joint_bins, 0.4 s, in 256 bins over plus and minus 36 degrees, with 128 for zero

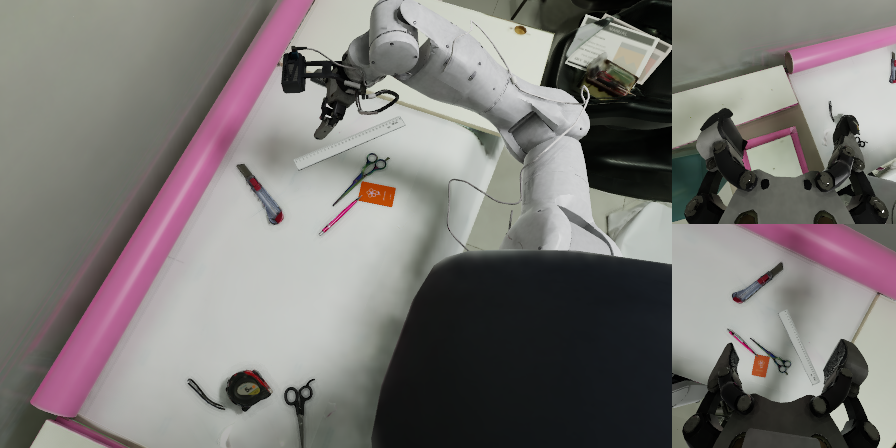R joints -64 -15 94 -99 -10 -13 81, 454 -458 216, 52 17 -84, 37 -93 4, 120. L joints 74 -21 -101 -105 3 -5 -61, 491 382 270, 70 -37 -61, -33 -93 18, 120. Camera 211 23 917, 15 -35 -92, -92 -39 0

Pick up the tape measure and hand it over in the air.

128 128 128 128 128 128 128 255 159 195 122 126 50 139 156 255
